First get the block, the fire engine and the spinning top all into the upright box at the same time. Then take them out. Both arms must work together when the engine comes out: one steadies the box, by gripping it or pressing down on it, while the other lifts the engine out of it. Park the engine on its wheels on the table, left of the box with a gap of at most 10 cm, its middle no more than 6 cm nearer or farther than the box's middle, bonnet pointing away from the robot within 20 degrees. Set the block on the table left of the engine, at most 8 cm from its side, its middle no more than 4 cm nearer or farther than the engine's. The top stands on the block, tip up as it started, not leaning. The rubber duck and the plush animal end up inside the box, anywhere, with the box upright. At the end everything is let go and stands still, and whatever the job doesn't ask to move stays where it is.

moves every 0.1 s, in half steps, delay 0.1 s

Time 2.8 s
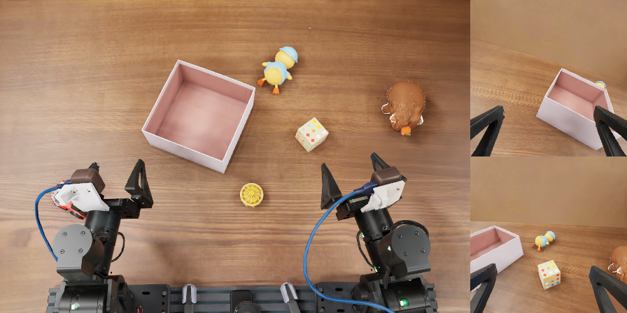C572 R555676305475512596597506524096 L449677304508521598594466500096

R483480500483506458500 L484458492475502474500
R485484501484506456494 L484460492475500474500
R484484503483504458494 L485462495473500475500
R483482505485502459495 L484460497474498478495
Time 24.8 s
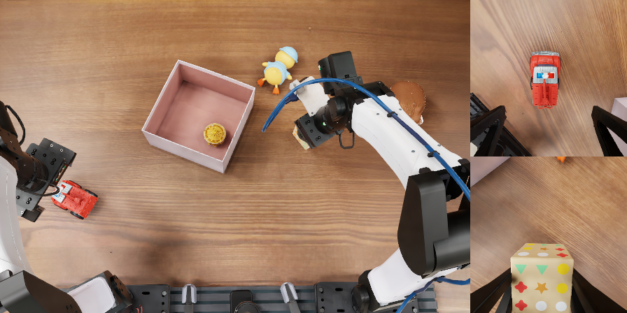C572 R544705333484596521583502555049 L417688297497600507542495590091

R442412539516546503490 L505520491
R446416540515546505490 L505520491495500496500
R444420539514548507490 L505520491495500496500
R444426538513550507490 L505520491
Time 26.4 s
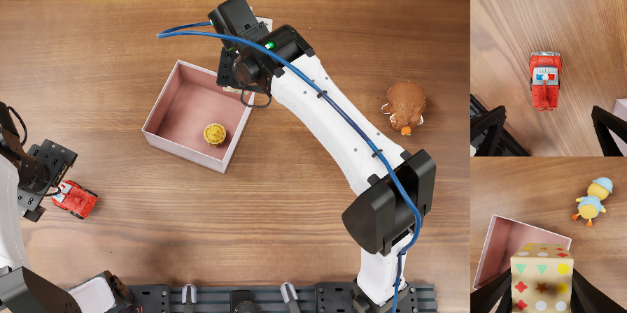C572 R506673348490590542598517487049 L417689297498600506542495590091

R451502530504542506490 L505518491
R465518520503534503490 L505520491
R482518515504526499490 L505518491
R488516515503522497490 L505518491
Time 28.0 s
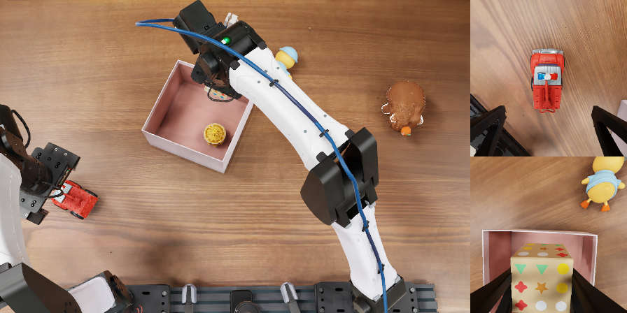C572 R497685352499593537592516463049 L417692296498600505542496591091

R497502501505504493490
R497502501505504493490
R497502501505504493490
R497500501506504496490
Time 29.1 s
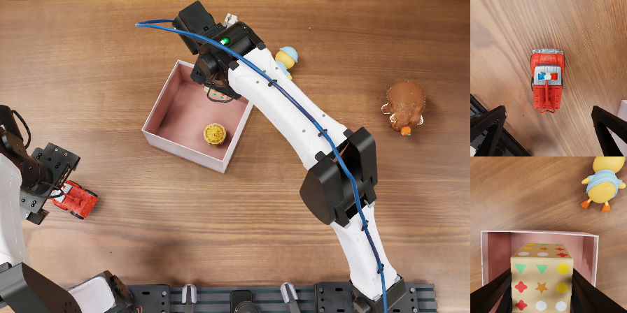C572 R497686352500593537592515463049 L418692296499600505542497591091

R499498502503502497490
hold
R501498504
hold
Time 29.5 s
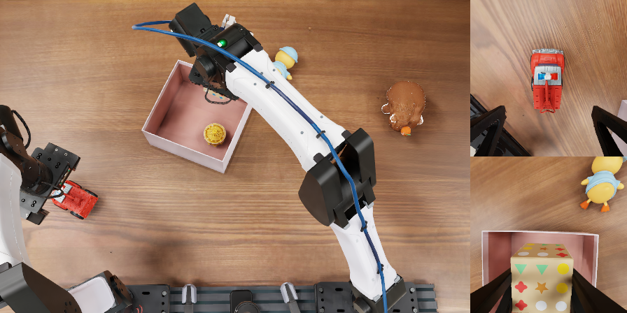C572 R497686352501593538592514463049 L418692296499600505542497591091

R501498504
R501498504
R501498504
R501498503
R501498503
R501498503
R498506499501498496490 L501516498498502499500
R496514494499496496490 L501530498496504499500
R493538491494494492490 L502556494492506497500
R493562489489494490490 L502574494492508497500
R497564490489494490490 L505566491492508497500
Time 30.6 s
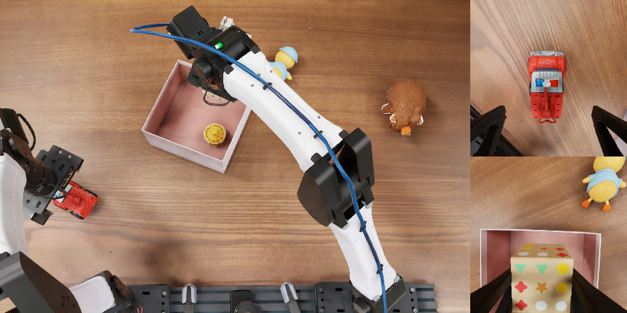C572 R496689351502593537592512463049 L417700296499600504544497590091

R500578494487496489490 L505554491491506495500
R500582494485498488490 L501544496494504498500
R499572496488498492490 L501534498
R499570497488498492490 L502524494
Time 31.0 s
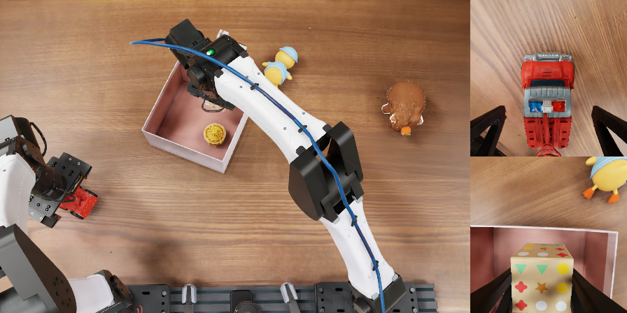C572 R496700351507595531593505463049 L418708296501600500545499589091

R499564497490498492490 L499516496
R498554499491498495490 L499510497498502499475
R496542501493500495490 L501506498496502499475
R494520504 L500502500498502499463
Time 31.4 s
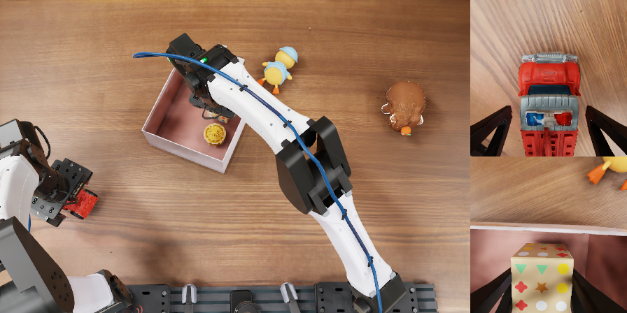C572 R497712349513596524593497463049 L418711295501600499545500589067

R491506507 L500500500500502500474
R492502506499498502520 L497498501500502500460
R492500506499498502520 L497498501500502500460
R494502504499498502517 L497488501499502502460
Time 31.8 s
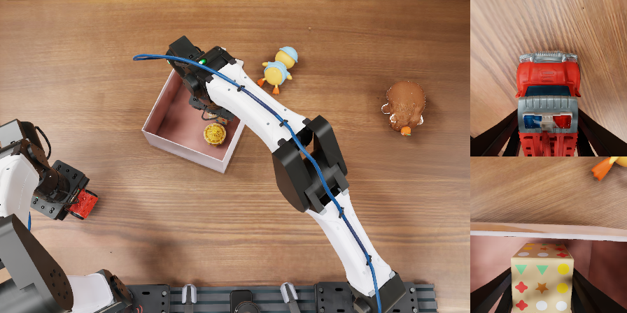C572 R496713350513596524593497463067 L418711295502600499545500589049

R495500502 L499480502501502503460
R496492501 L501450504505504504490
R496484501501498503500 L502420511507506505490
R495482502 L496420522513506507490
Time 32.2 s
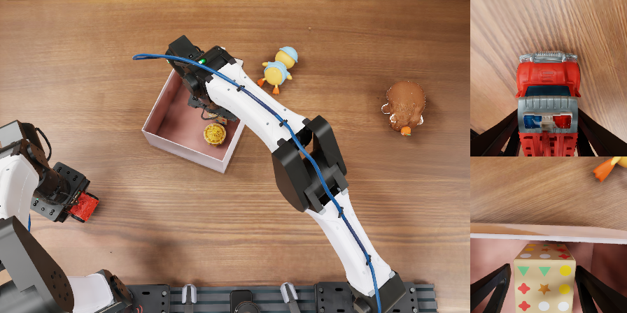C572 R496713350513596524593497463067 L420708292504600495546503589049

R496448501508498507500 L511418548520518509490
R496410501513498511500 L532420554516530508490
R497382501518496515500 L544422556514536507490
R494358504521494518500 L541426559514536507490
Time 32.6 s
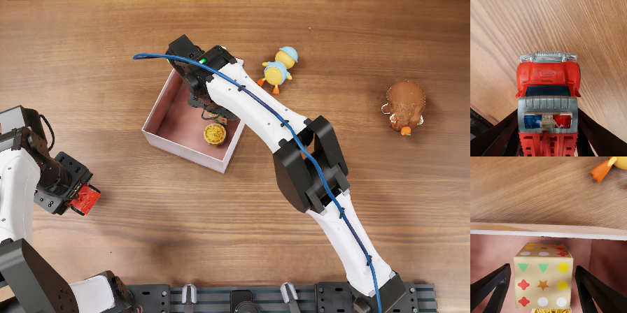C572 R496708350511596526593500463067 L425699298502600499557500582049

R497356503524494517500 L541434553513534505490
R511380498517484512500 L550430558513538505490
R526404492513474507500 L559428561513544505490
R542432489508462503500 L560430564513546505490
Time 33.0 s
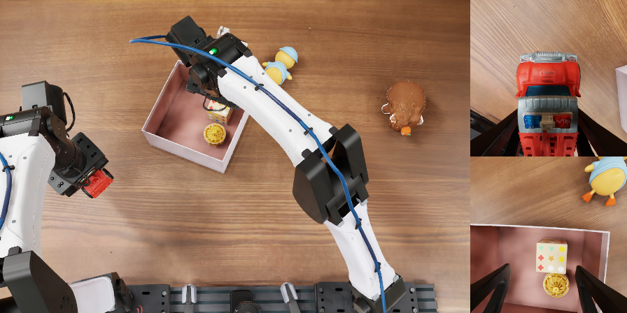C572 R496693351504594535594509466067 L433691305501600503571498571049

R551452488504454499500 L560436559511544504490
R549464492501460498500 L545446548508534503490
R548468491501458498500 L545448546508534503490
R544468488500454500500 L548446549509538503490
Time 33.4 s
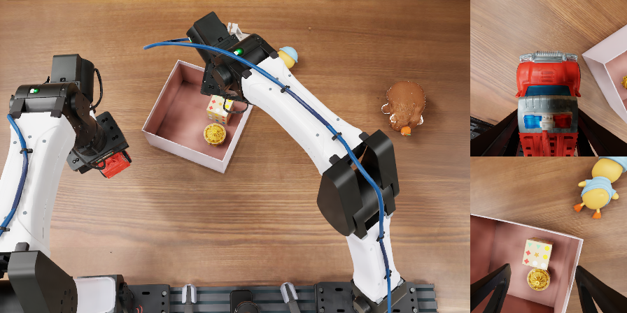C572 R504689349499593537599508484067 L444683313501600505585496552049

R539468486500458500500 L544450543510534501490
R542462489504454501500 L547450546512536502490
R543462487503450503500 L553450548510538501490
R537466485503458503500 L547456542509534503490
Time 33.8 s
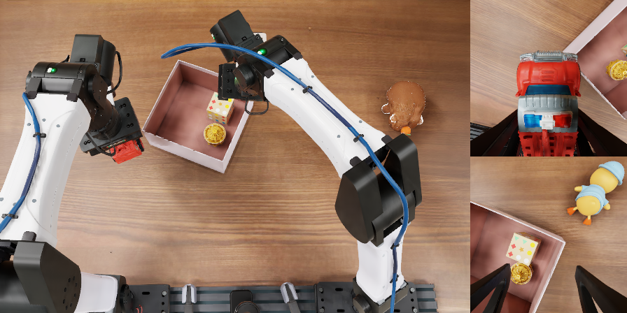C572 R511688348494594534600505504067 L453678319502600508594496535048

R538466488505456504500 L548454544510536501490
R541468485505452504500 L552450546510538501490
R535470485503456503500 L546454544512534502490
R538466488507454505500 L550454543512536502490
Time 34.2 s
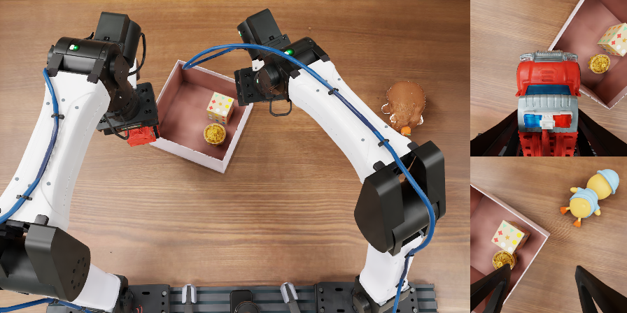C572 R518687347490594533598504519067 L460673325503599510598495519048

R537466485509450505500 L554452545512540502490
R531468483507456505500 L545456539512534502490
R537468485509452505500 L549478541509536503490
R542468483511448506500 L553496542507540505490
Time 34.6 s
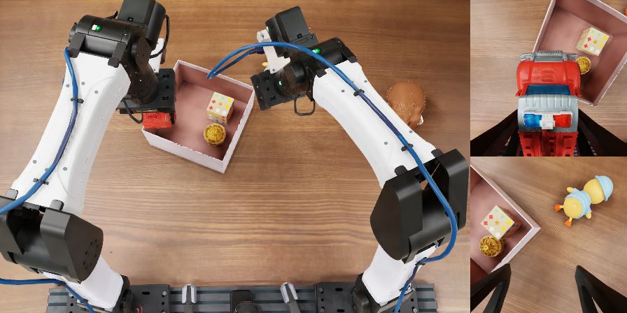C572 R525686346484593532592503539067 L469669331504599513600496500048

R551470482513442507500 L544512537505534504490
R553466483516438508500 L526520524503522503490
R549466481518434509500 L511518517504512501490
R546466478520434509500 L507522509501510503490
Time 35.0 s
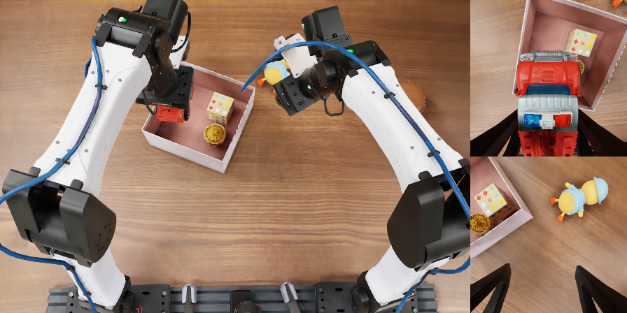C572 R535685344477593530582502557067 L475673335505599513599497487048

R543466479522434510500 L506530502497508503490
R537468479522438510500 L506528500497508503490
R524470481518448509500 L506520502497506503490
R516472478516454510500 L506514502
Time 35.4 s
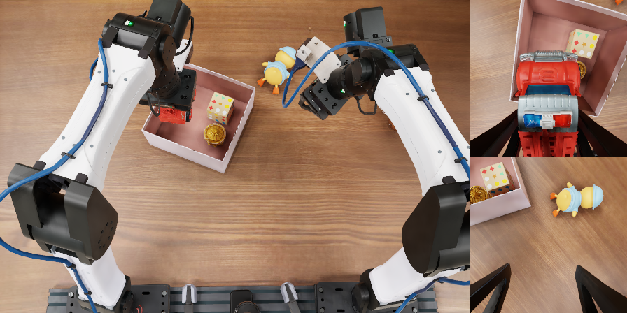C572 R544684344469590530565498576067 L475677336504599511599497485048

R514472479516460510500 L506512502
R516472480516466510500 L504510501
R513472481514470509500 L504508501
R509474482511474510500 L504506501
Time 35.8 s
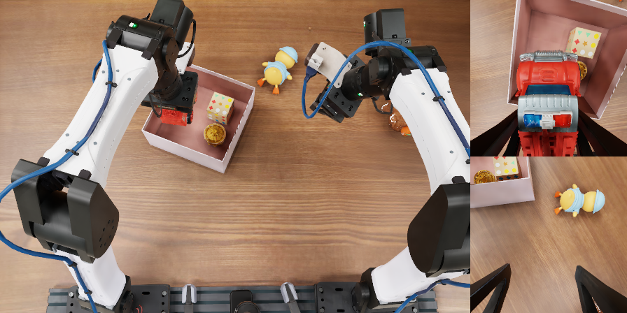C572 R549683342463588528551494586067 L476679336504599510599498484048

R503474486509480510500 L504504501
R503474486511480510500 L504506501499504502490
R505474487511480510500 L504508501
R507474486511482510500 L503510503
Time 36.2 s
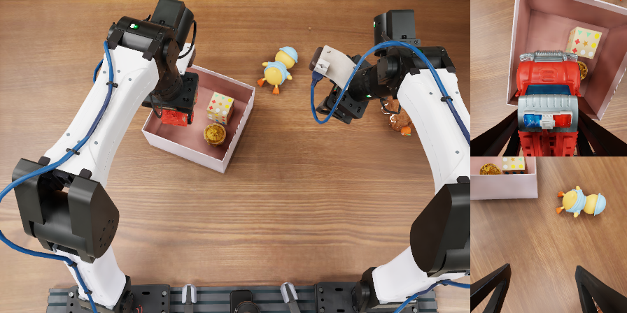C572 R550683342461588528545492589067 L476680336504599510599498484048

R503476486509486510500 L504506501
R496476486507488511500 L502504501
R495476485505492510500
R494476487505494510500
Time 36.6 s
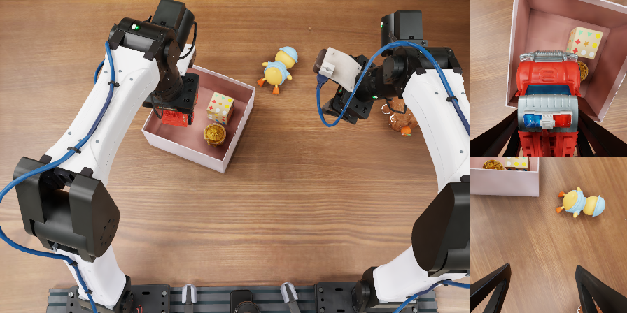C572 R552683342459587528541491591067 L476681336504599510599498484048

R493476489505494510500
R494476487505494510500
R496476488505496510500
R496476488503496510500
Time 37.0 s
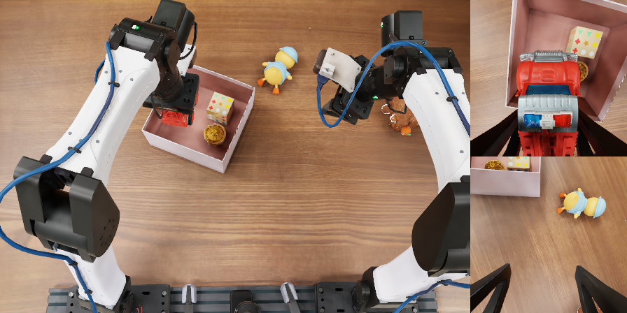C572 R552682341458587527540491591067 L476681336504599510598498483048

R496476488503496510500
R495476490506496508500
R494476492506496508500
R494476492506496508500
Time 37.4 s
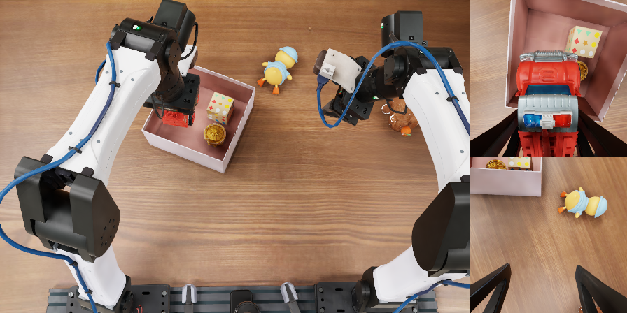C572 R552683341458587527540491591067 L476681336504599510598498482048

R494476492506496508500
R494476492506496508500
R494476492506496508500
R494476492506496508500
R496478492506496508500
R496486492502498507500
R498496495
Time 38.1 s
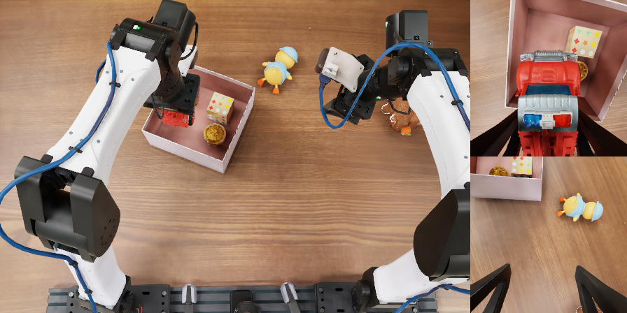C572 R551680341456585529539490591067 L476681336504599510598498482048

R498502495
R499502497
R499502497
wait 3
R481500506499500502494 L501510503497502501490
R463498515501500504494 L502522505
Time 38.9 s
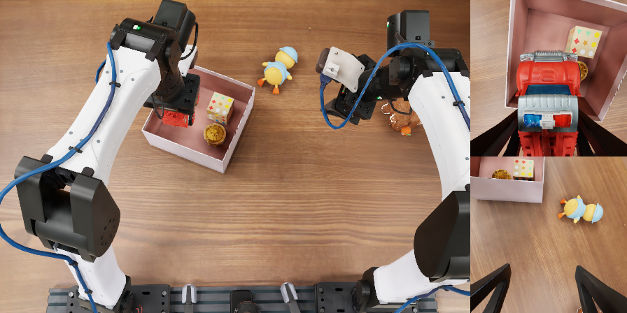C572 R551679340455584529539490592066 L476681336504599510598498482048

R440494526501500509483 L502540505495502502490
R417492536504500512486 L500552500493502502490
R408492544504502514494 L496562492489502502490
R430496537499504510500 L495550490490502503490
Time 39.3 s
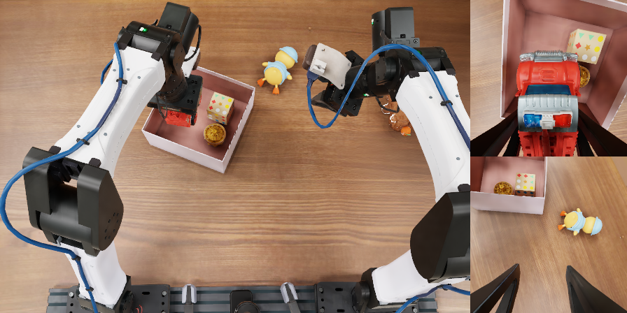C572 R541678344451581531537488592048 L477688338504600508598498482048

R432496537498506512489 L497550490490502503490
R425494544502506513489 L497554490490502503490
R411492549504506514494 L495566490488502504490
R425496537500504513500 L494556487488500504490
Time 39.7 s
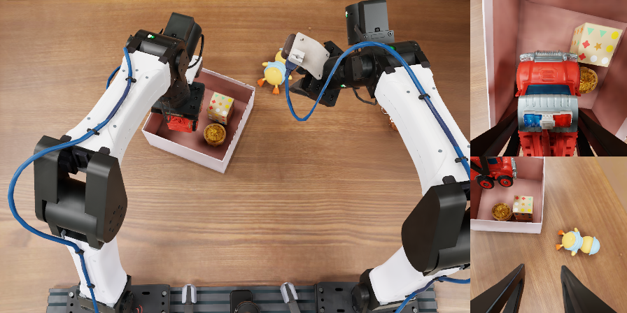C572 R532676348447578533538487591038 L477695338503600506598498481048

R427496538500506513500 L496548488490500503490
R423496543501506515500 L494544492493500502490
R409494546503504516500 L495548490493500502490
R423500537500504513500 L494542487490500503490
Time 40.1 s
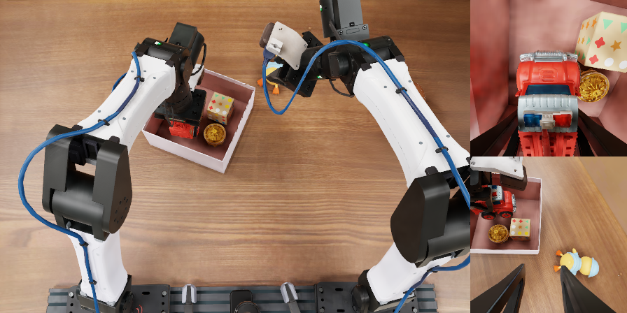C572 R519675354442573536540487591037 L477704338502600503598499481048

R426510535498504512500 L494534487490500503490
R422518540497504514500 L495526490493500502490
R410526545495502513500 L496524492
R432524529494502511500 L495518490
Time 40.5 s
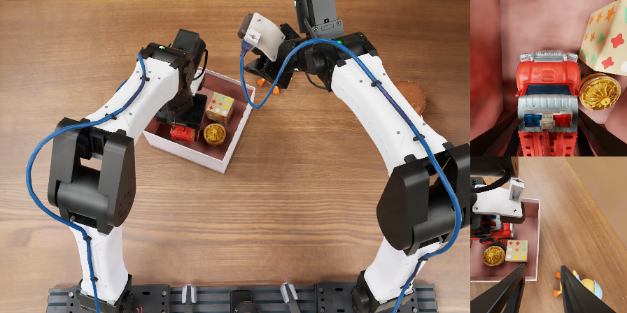C572 R508676359438569537540488591037 L477708338501600500598499481048

R455526520494502506500 L495518490495500502490
R473524516495502502500 L495516490
R475530517496502501500 L494514492496500501524
R475536517494500500500 L495512490496500501524
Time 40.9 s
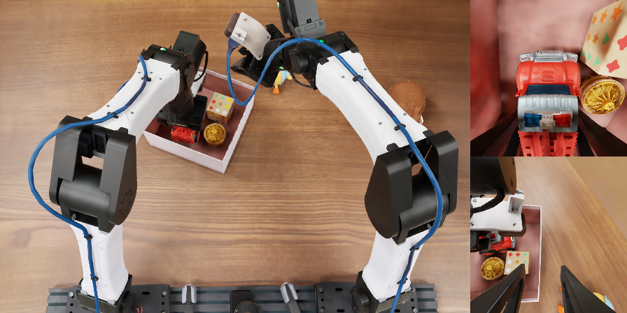C572 R505680360437569535541491591037 L477709338501600500598499481050

R474536514 L495510490496500501520
R474534514496500501500 L495510490
R474532512496500501500 L495502490
R474534512 L495494490
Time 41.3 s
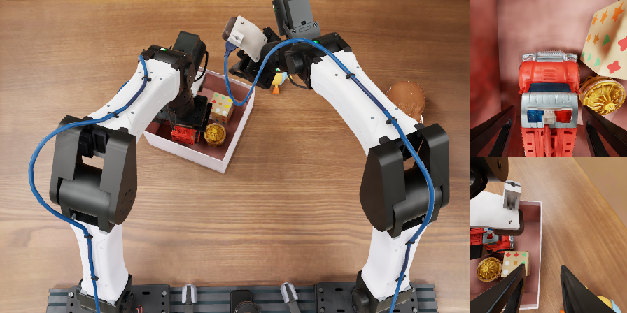C572 R504684360437571533540493591037 L477709338501600500598499481070

R474534512496500501500 L495468490500500500500
R474532512 L496446492504500499500
R477526511496500501500 L498440499508500496500
R477520511 L501426509512500496500
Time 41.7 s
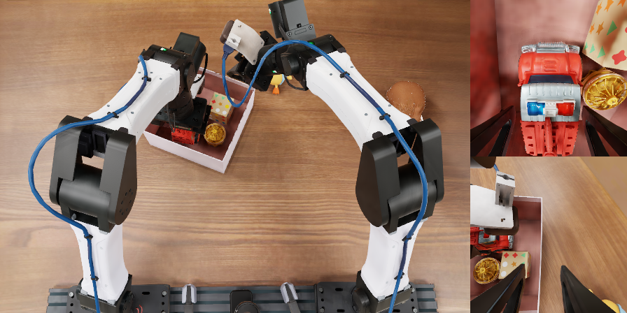C572 R503688361438571532540494591037 L477708336500600497598500481070

R479516512 L502420513515500495500
R478514509 L502422513515500495500
R478514509 L500430511515500495500
R478516509498500499500 L500438511512500496500
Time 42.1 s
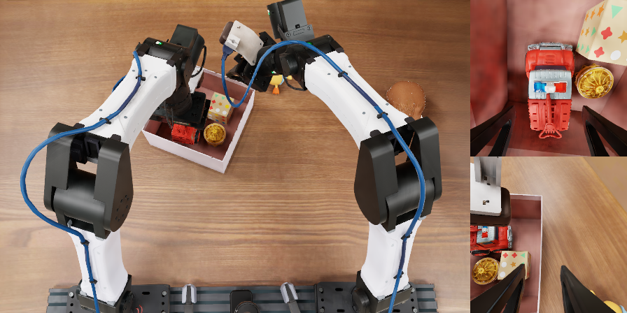C572 R503688361438572532540495591037 L477701337501600501598499481070

R480518510 L499442508510500497500
R480518510 L499444508510500497500
R481518510 L499446508512500496500
R481516510 L499446508512500496500
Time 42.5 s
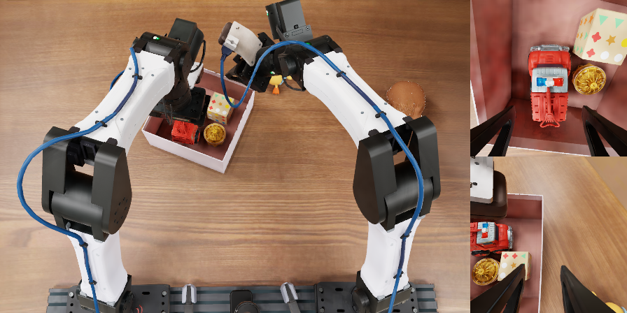C572 R502689361438572531540495592037 L477698337501600501598499481070

R481518510 L497446508510500495500
R481516510 L497452508510500497500
R481516510 L498458506510500497500
R481516510 L499462504508498496500
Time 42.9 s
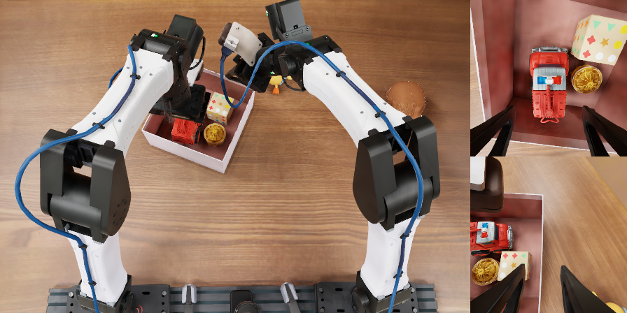C572 R502689361438572531540495592037 L477696338502600502598499480070

R481514510 L497462503508498496500
R481516510 L497462503508498496500
R481516510 L497462503508498496500
R481516510 L497462503508498496500
R481516510 L499462504508498496500
R481514510 L499462504508498496500
R485512507 L500466506510500497500
R491504507 L499474504507500498500
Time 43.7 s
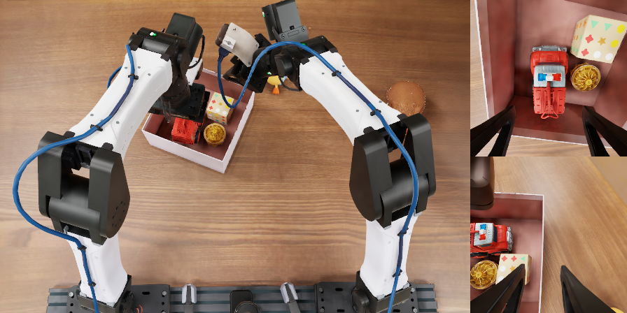C572 R501691361438572530539496592037 L477694338502600503598499480070

R497498509 L497478503
R497498509 L497478503
R497498508 L497478503
R497498508 L497478503
R497498508 L497478503
R497498508 L497478503
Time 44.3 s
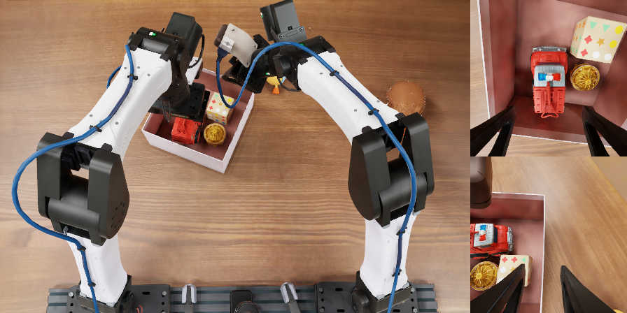C572 R500691361438572530539496592037 L477694338502600504598499480070

R497498508 L499482502
R497498508 L499488502
R497498508 L500496500
R497500508
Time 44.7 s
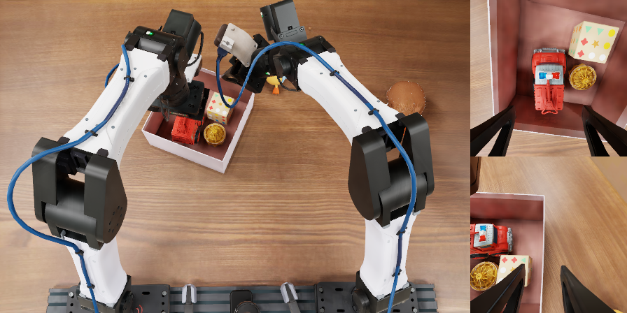C572 R500691361437572530539496592037 L477692338503600506598499480070

R498502506
R501504503
R501504503
hold
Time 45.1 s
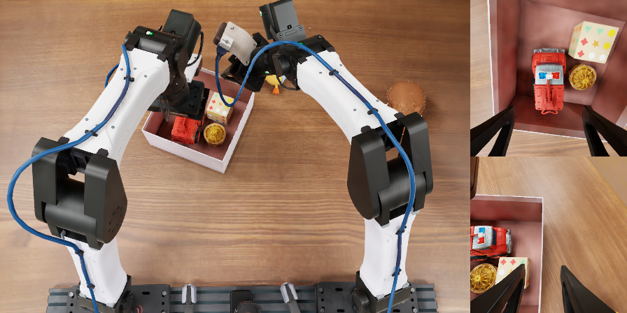C572 R500691362437572530540496592037 L477692338503600506598499480070

R501504503
R500514500497500497500 L498510499
R499526497495500496500 L499522497498500499500
R498550495491500495500 L500552494496500501500
R497568490488498492500 L500582489490500503500
R499558491490498492500 L498576480486500504500
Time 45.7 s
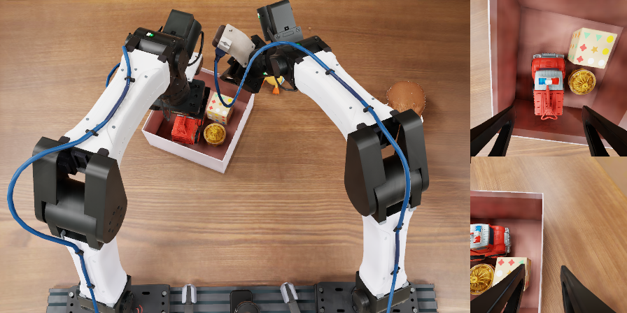C572 R499696362438574528539498592037 L478694339503600508598498480070

R502548494492498493500 L497590480483500505500
R503536497494498494500 L496608482481500506500
R503528497496498494500 L495614479476498507500
R503524497 L492606474476498507500
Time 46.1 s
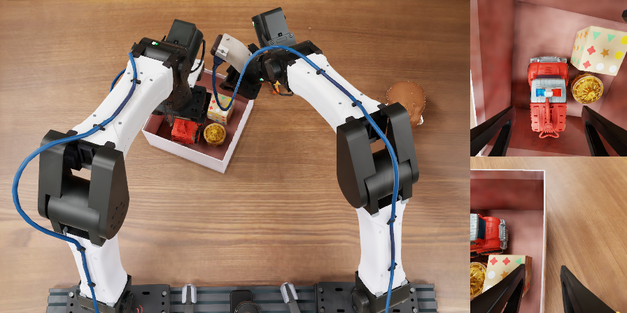C572 R499703361440576525539501592037 L478703339503600505598499480070

R504514495499498497476 L495580479482500504500
R503508497499498497476 L495564479486500504500
R504508495499498497475 L497554480486500504500
R503506497499498497486 L495550477486500504500
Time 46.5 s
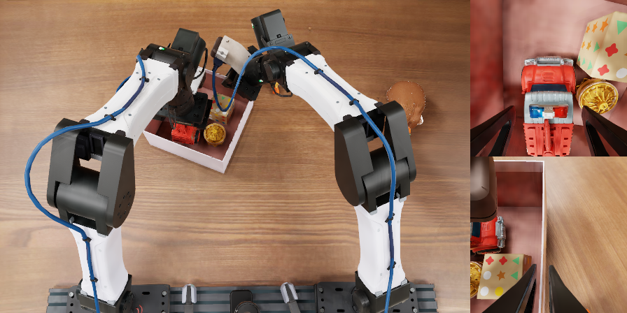C572 R499704361440577524539501592002 L478707339502600504598499480070

R503508497 L495548477486500504500
R504508495 L495548477486500504500
R502510494 L495548477486500504479
R504512495 L495548479486500504479
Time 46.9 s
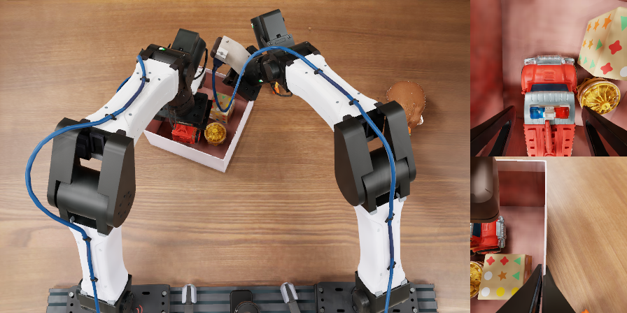C572 R499704362441577524538500592003 L478708339502600503598499480060

R502510494 L495548479486500504481
R504512495 L495546479486500504491
R504512495 L495546479488500504460
R502512494 L495546479488500504460
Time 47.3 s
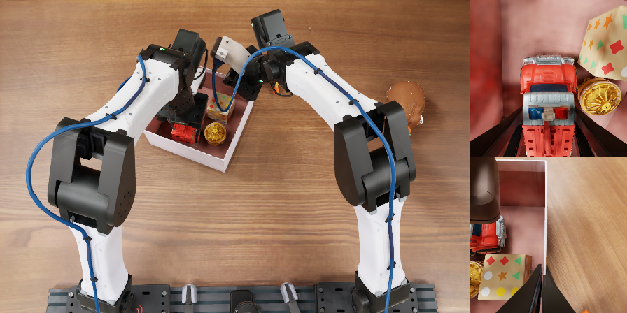C572 R499704362441577524538500592003 L478708339502600503598499480048

R504512495 L495536479489500502460
R504512495 L493526478490498503490
R502512494 L495496479493500502490
R502510494 L495468479497500501490
R504510495 L497450484501500498490
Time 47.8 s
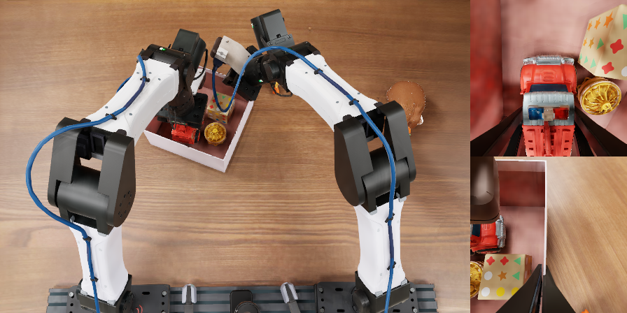C572 R499704362441577524538500592003 L477707337501600500598499480048

R504510495 L500426500510498497490
R502512494 L504412508515498495490
R504512495 L503406510517498495490
R504510495 L502430507512498496490
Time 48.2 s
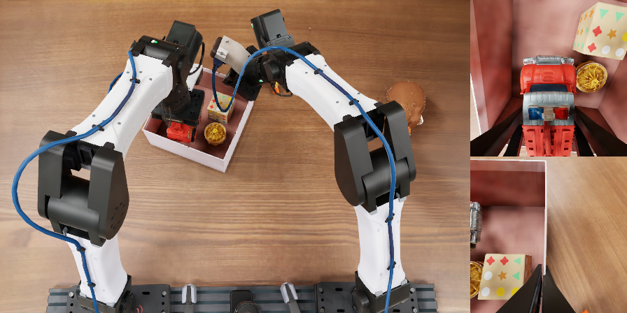C572 R499704362441577524538500592003 L477696336502600504598499480048

R502510494 L497432508512498496490
R504512495 L492430504510498497490
R504510495 L490424503510496497490
R502512494 L465436509511492498490
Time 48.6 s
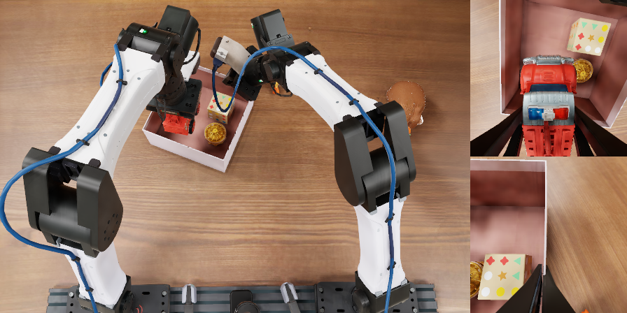C572 R499704362441577524538500592003 L476683336503600508598498480048

R502512494 L437458512509488499490
R504512495 L420478510504486499490
R502512494 L416490509502486501490
R502512494 L417496507499488502490
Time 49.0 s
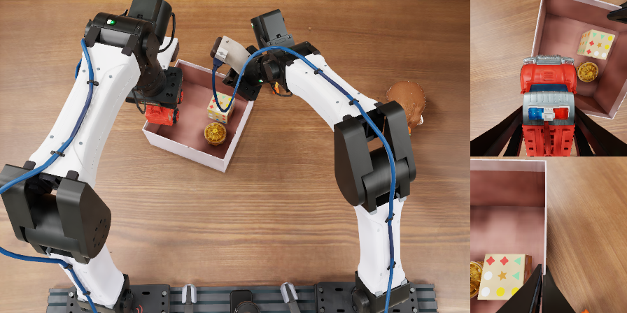C572 R499704362441577524538500592003 L467677338503599513599498487048

R504510495 L414500504499488502490
R502512494 L434500502499492502490
R502510494 L436512501497492501490
R504510495 L434526500497490501490
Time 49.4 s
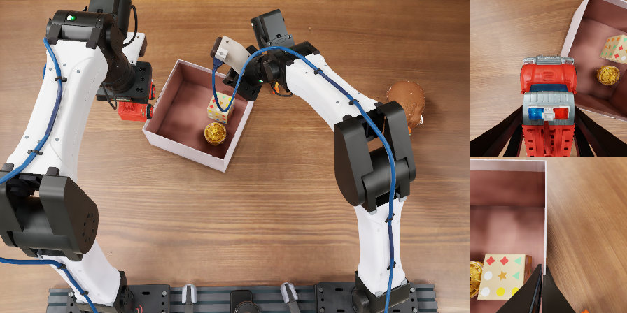C572 R499704362441577524538500592003 L454677339501599513600499494048

R504512495 L426534499496488501490
R502512494 L433560498492490499490
R502512494 L446580496487492500490
R504512495 L456596493484494498490
